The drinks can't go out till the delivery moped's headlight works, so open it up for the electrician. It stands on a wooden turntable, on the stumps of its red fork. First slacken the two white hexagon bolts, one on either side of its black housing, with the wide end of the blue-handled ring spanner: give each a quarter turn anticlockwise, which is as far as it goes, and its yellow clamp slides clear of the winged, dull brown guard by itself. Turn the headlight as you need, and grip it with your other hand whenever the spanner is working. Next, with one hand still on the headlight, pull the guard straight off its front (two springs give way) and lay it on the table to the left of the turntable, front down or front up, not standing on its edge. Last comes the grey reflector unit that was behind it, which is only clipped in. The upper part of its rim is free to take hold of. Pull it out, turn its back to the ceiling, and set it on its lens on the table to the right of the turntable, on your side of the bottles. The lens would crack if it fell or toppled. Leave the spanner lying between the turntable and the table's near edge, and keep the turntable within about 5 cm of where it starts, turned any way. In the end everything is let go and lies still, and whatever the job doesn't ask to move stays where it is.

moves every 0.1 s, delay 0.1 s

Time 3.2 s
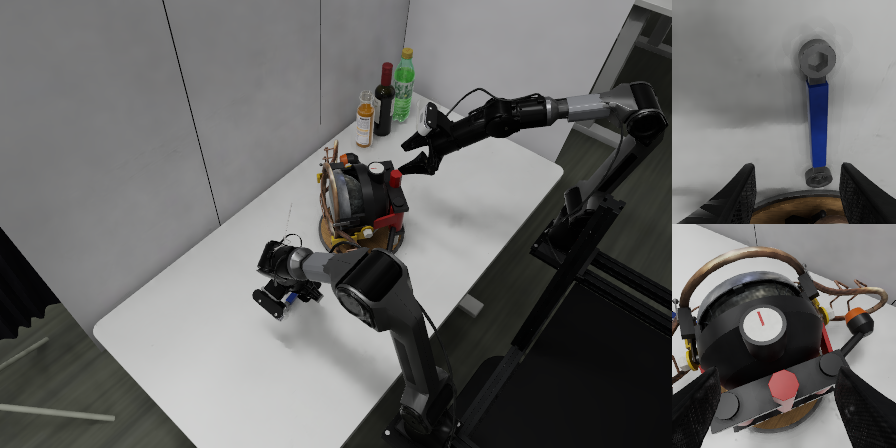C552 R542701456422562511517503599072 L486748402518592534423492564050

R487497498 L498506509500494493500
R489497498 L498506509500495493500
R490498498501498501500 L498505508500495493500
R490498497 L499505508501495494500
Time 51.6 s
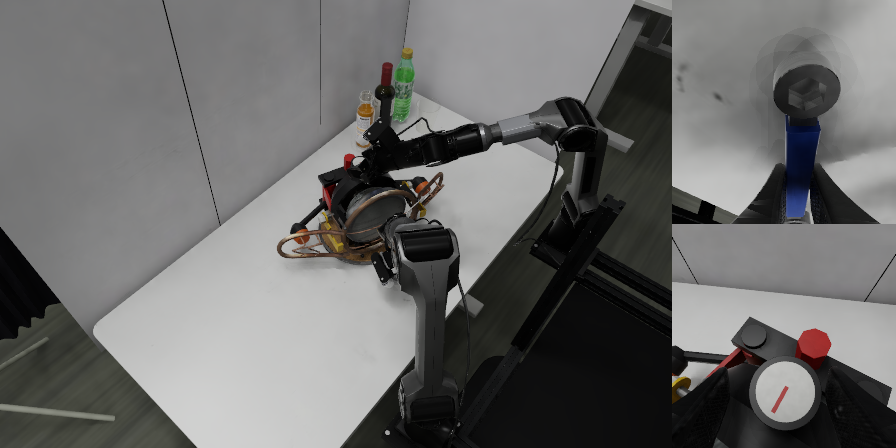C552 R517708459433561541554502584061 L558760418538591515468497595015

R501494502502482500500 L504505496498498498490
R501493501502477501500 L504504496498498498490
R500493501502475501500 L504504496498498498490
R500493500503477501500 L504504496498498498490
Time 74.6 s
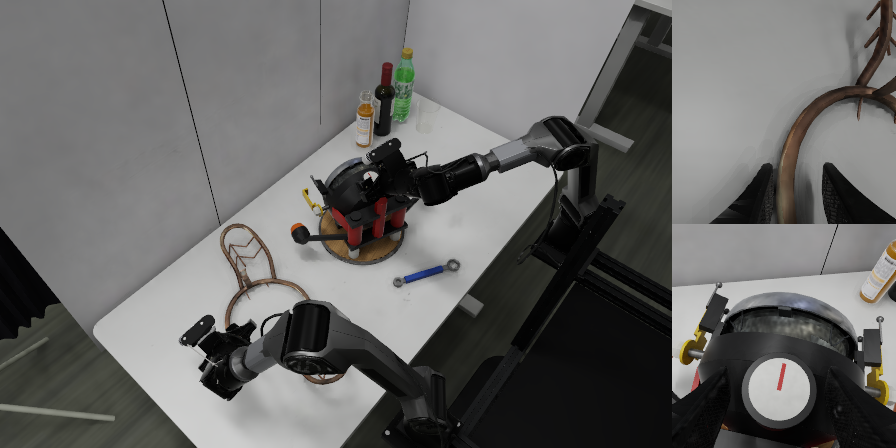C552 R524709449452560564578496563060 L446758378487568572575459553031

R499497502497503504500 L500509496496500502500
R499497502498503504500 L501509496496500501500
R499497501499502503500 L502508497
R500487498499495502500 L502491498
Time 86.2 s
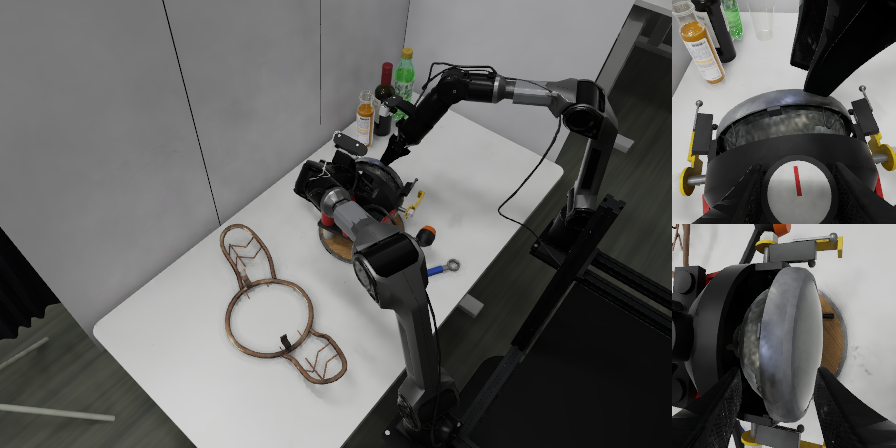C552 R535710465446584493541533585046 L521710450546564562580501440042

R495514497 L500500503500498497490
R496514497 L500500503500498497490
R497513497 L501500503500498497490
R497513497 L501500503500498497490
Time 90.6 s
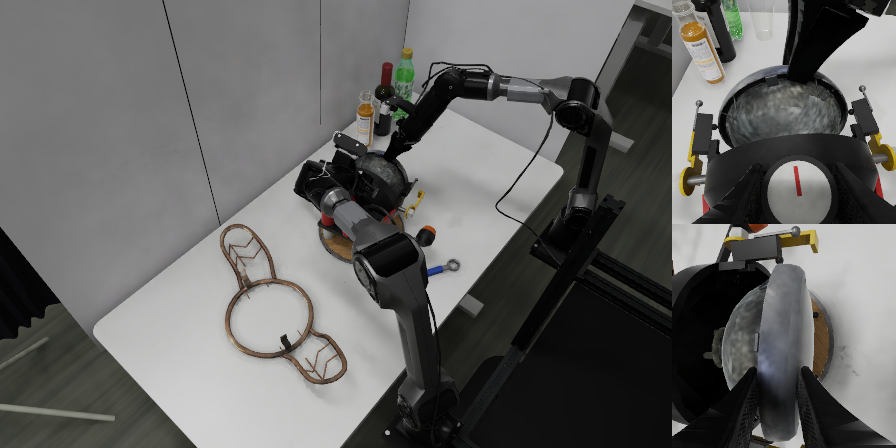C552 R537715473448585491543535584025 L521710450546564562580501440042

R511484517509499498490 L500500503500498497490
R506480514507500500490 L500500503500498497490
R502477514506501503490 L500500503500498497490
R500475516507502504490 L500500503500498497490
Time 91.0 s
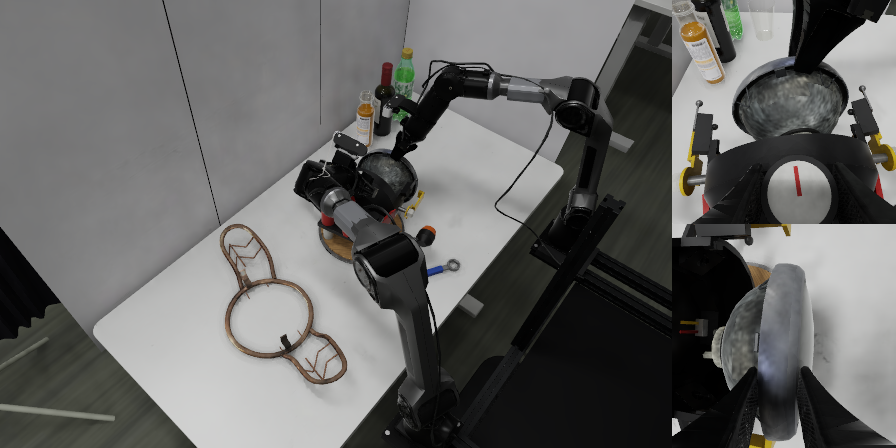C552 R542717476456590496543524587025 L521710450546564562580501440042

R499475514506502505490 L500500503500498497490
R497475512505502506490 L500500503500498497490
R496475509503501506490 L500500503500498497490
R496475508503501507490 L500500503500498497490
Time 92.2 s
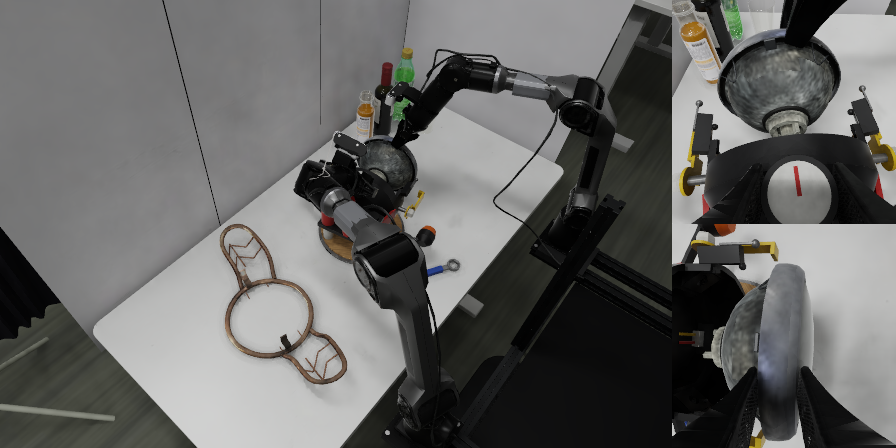C552 R542711480453588502543521588025 L521710450546564562580501440042

L500500503500498497490
R504497506500502501490 L501500503500498497525
R510494514500504502490 L500500503500498497525
R510497517500510504490 L497487498500494498517
R509501517499515506490 L495474490501492500500
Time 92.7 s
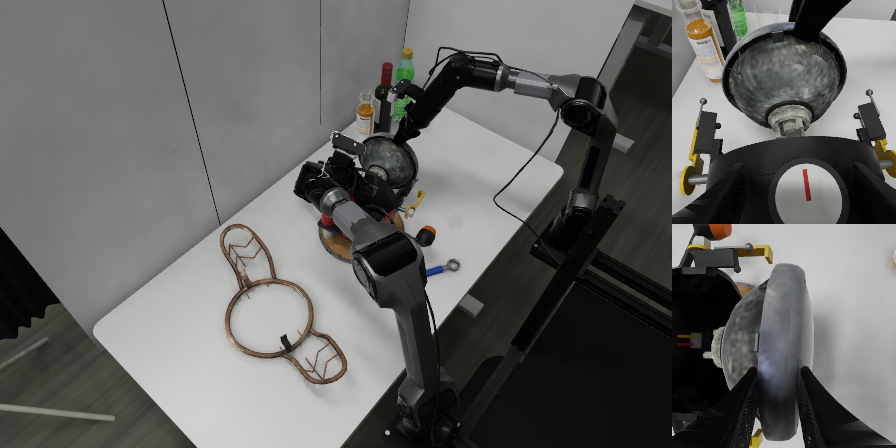C552 R543709482452588504545521587025 L520711451545563563582498443064

R505506512499518507490 L493463480501489501500
R503509511499518508490 L492460473500488501500
R502508509500515507490 L492468473499490502500
R502507508501513507490 L492472471499490502510
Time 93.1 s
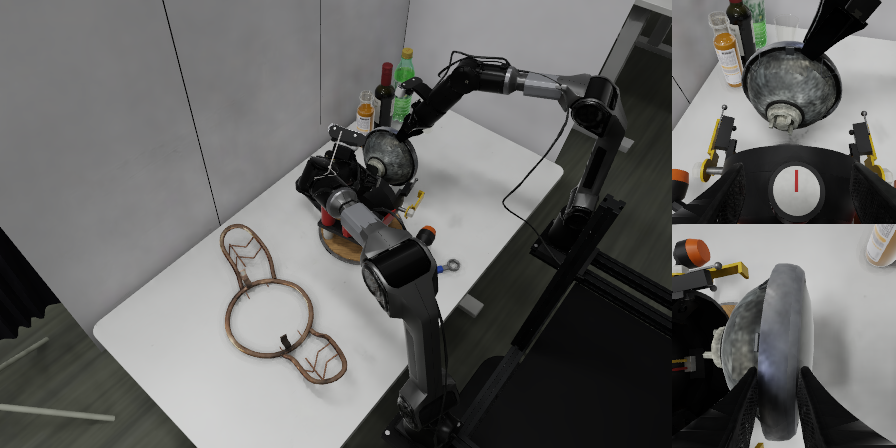C552 R545711486447584511558526577025 L519699447538561569589498454065

R502507508501513507490 L492473468499489502510
R502506508501513508490 L493474468499489502505
R503508508501514510490 L493473468499490502505
R504509507501516512490 L493475469499490502505
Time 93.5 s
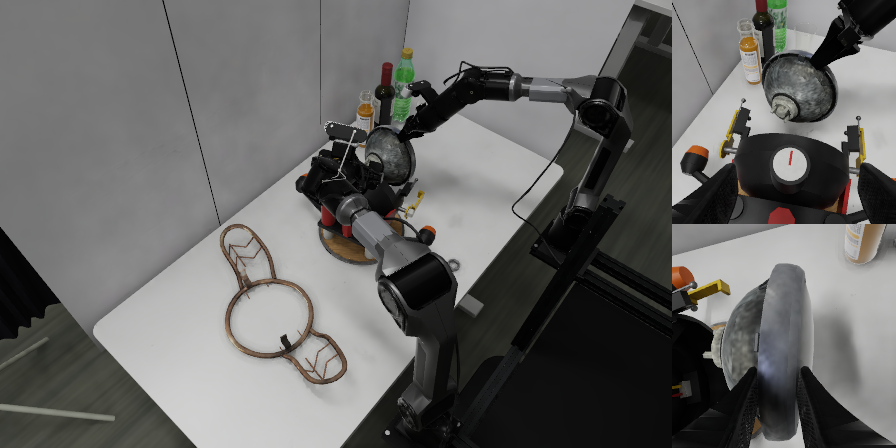C552 R547714488444580520568531566025 L517690439529561574594498466076

R505510508501516514490 L495484476498494502500
R506510509500516515490 L498493484498497502500
R506510511500515517490 L499500491498500502500
R507509512499515518490 L500503492498501502500
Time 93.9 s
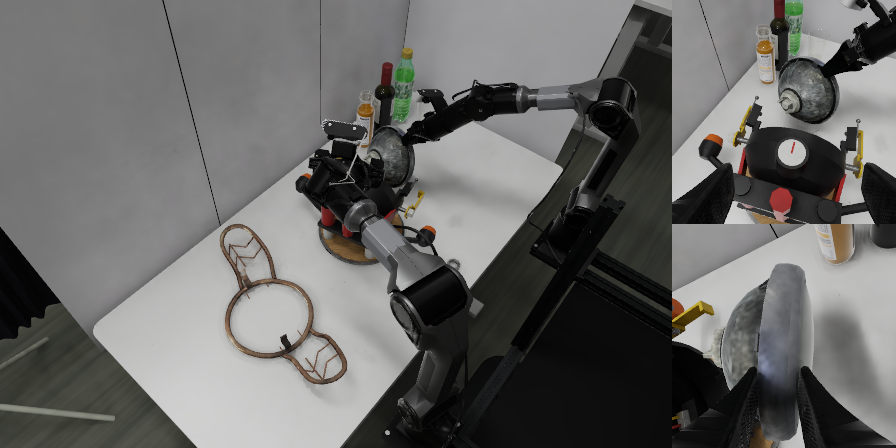C552 R551719490439573530575541552025 L515684434523561576596498473079

R508508513498513519490 L500502493498501502500
R509508515498512520490 L500502493498501502500
R510507517497510521490 L501501494
R510507517495510522490 L502501495
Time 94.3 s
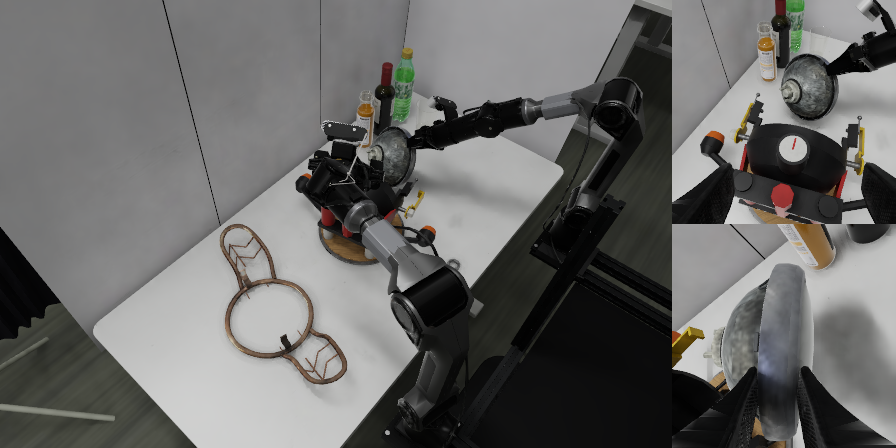C552 R555725493433563538574555538025 L515684433522562576596499473079

R510506517492508522490 L502501497
R509507515491505521490
R510509514489504520490
R511510512488503520490
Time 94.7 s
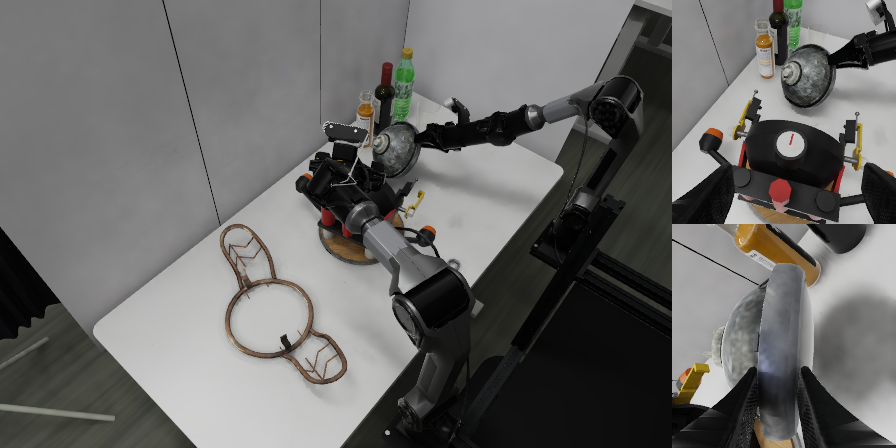C552 R560728500426552542564573523025 L515684432522563575596499473079

R512509511487503519490
R512508510486502519490
R513506509485502519490
R513506509485502519490
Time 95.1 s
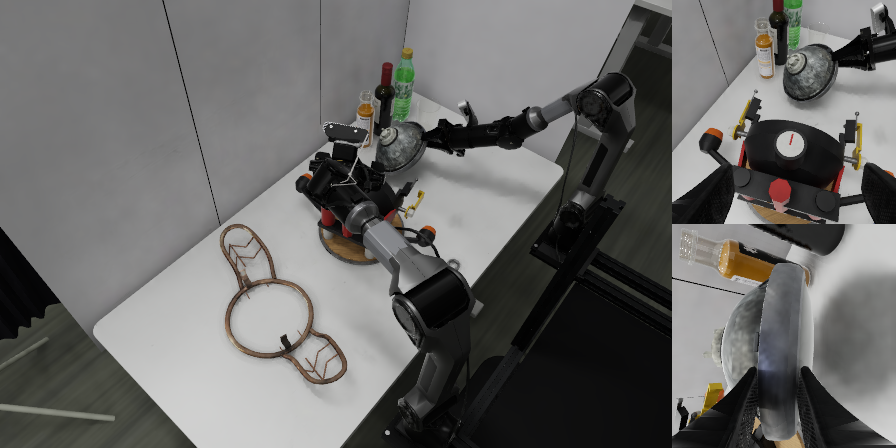C552 R566732505420544541550586507025 L515684432522563575596499473079

R513506507485501518490
R511506505487501516490
R509505502490500514490
R504507498494499510490
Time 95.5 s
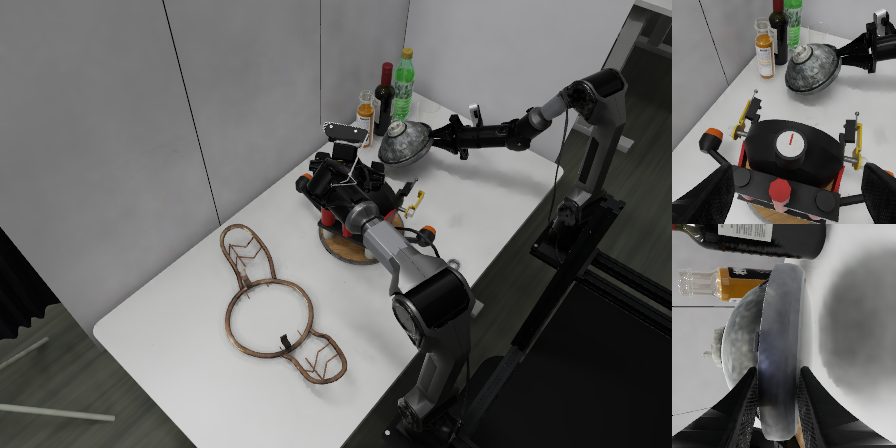C552 R571735510415536539536593491025 L515684432522563575596499473079

R500507496496499507490
R498508494498498504490
R498507494499498503490
R499507495500499503490
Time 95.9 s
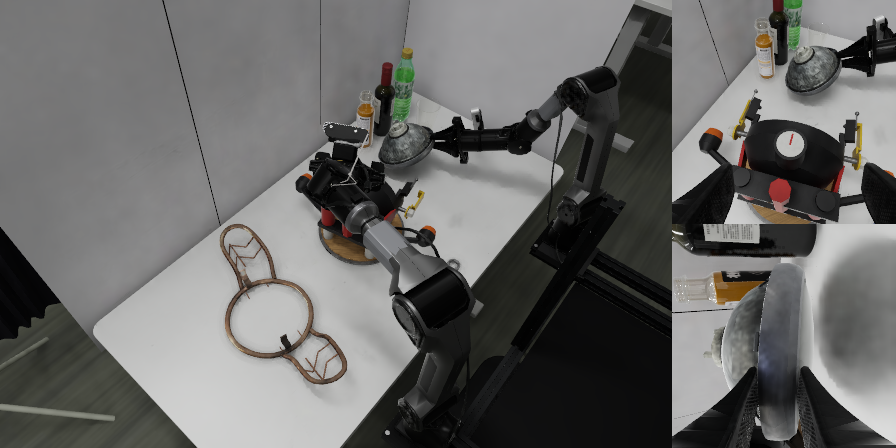C552 R571738510414534537532594487025 L515684432522563575596499473079

R500507496500499504490
R500505497500499504490
R499502497500500504490
R499499497500500503490
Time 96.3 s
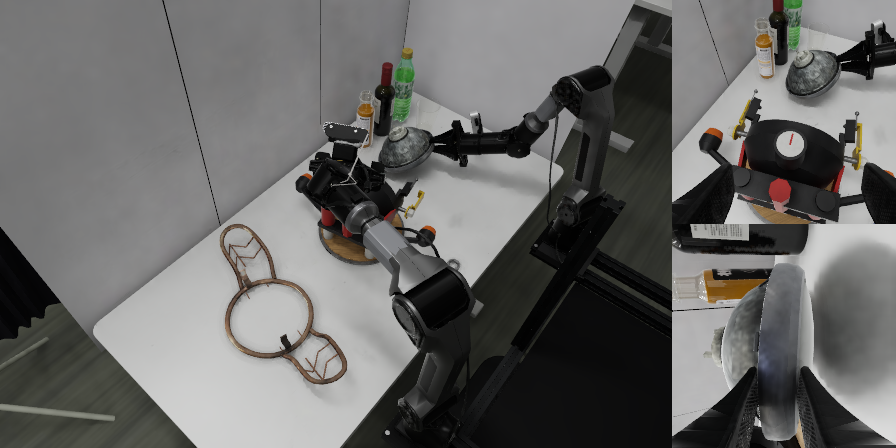C552 R571740510413534537532594487025 L515684432522563575596499473079

R499498496500500503490
R498498495500499503490
R498498495500499503490
R498498496500499503490
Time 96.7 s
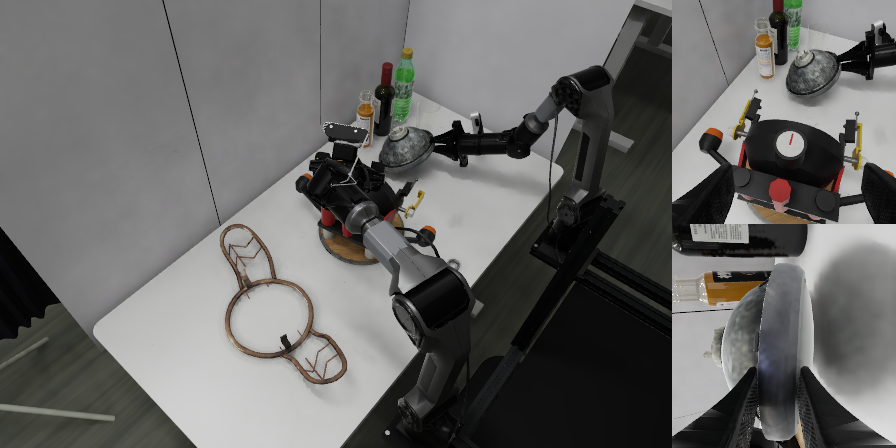C552 R572740510414533537531594487025 L515684432522563575596499473079

R499499498
hold
hold
hold
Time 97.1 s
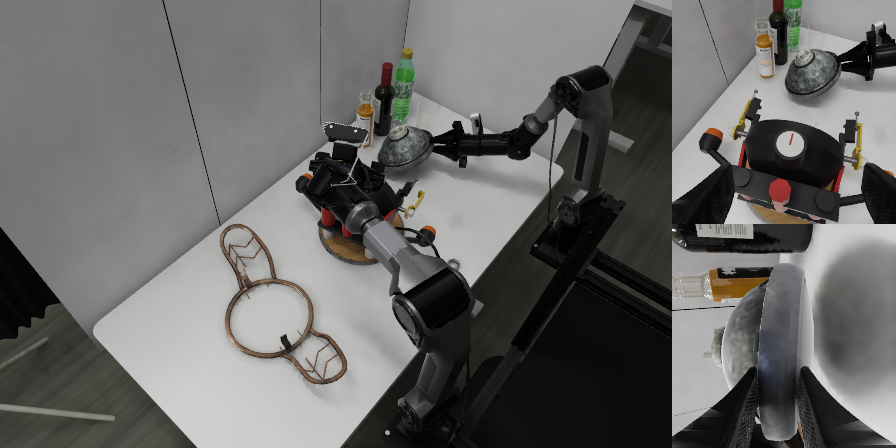C552 R571740509413531537529595487025 L515684432522563575596499473079

hold
R500503500
R500505500
R500507500
R500508500
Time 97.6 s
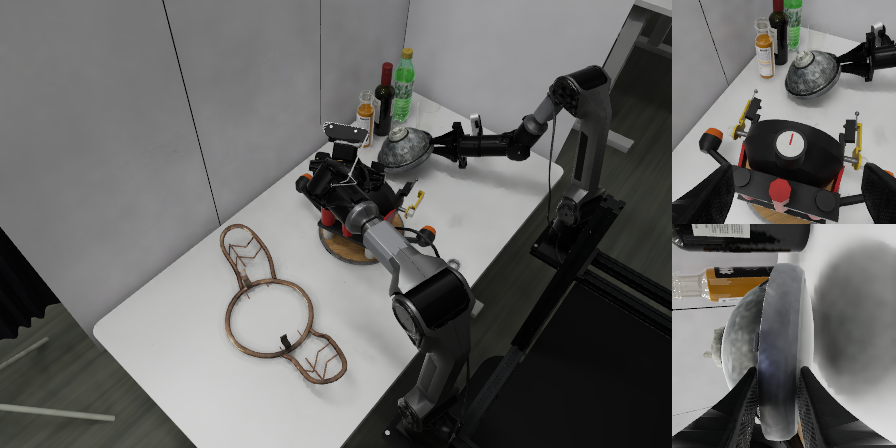C552 R571741509412532537529595487025 L515684432522563575596499473079

R500507500
R500507500
R500507500
R500507500
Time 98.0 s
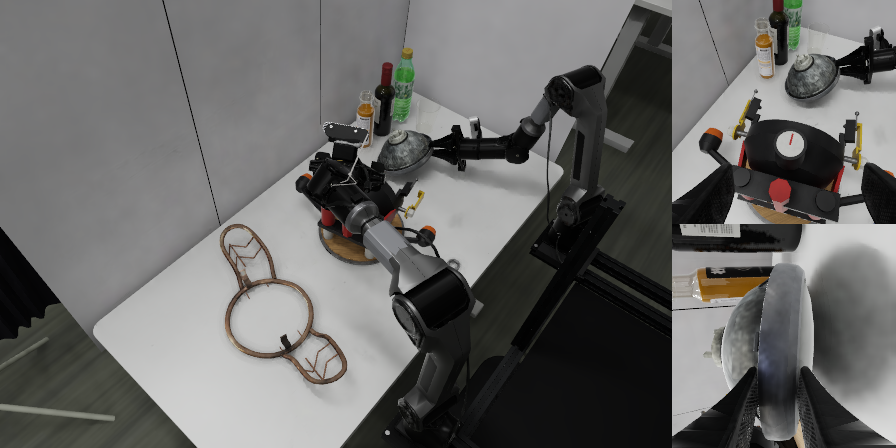C552 R571743509413532537529595487025 L515684432522563575596499473079

R500507499
R500500500
R500500500500500500490
hold
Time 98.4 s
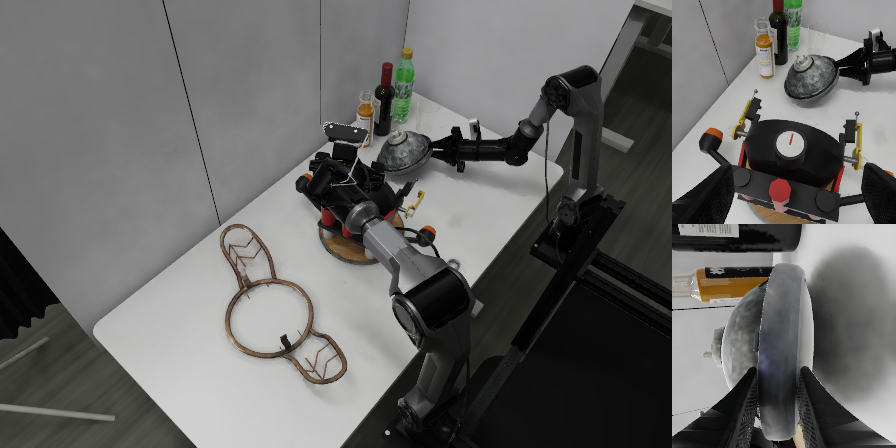C552 R571744509412530537527595488025 L515684432522563575596499473079

hold
R501503500499500499514
R501505499499500498505
R501507499498500497510
R503512499498500495500
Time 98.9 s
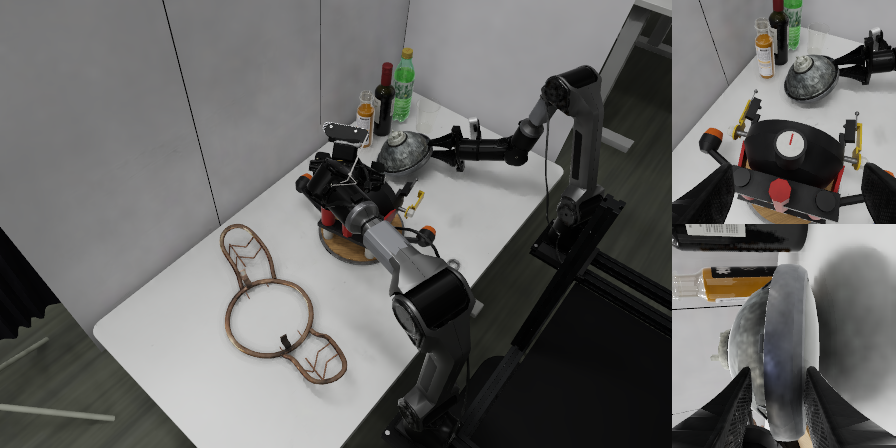C552 R570743509411528537526596488032 L515684432522563575596499473079

R504516499497500495512
R504518499497500494509
R504521498497500494514
R503522498497500493510
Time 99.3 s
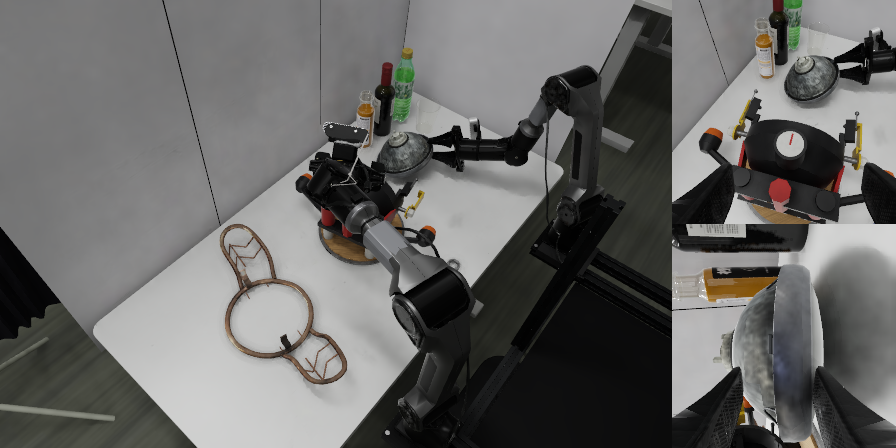C552 R571743509412528537525596488046 L515684432522563575596499473079

R503522498497500493514
R503522499497499493509
R503521499498499493514
R502520499498499493510
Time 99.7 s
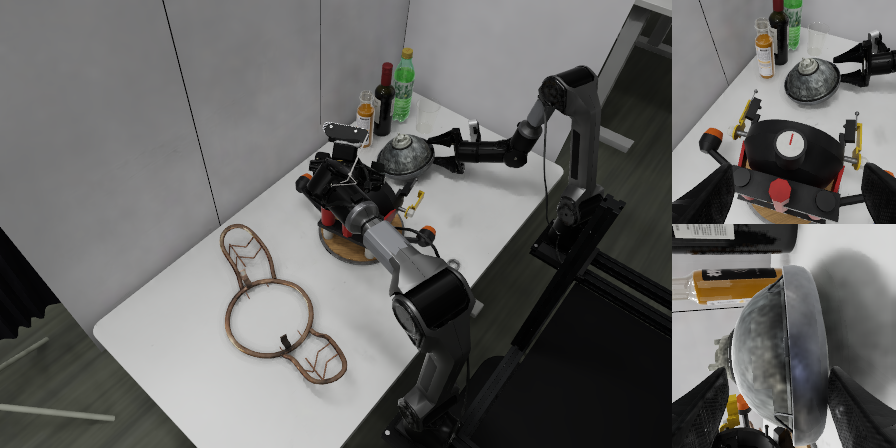C552 R571746509412530537527595487065 L515684432522563575596499473079

R501518499498499493513
R501517499497499493508
R502517499497500493512
R502518498497500492508
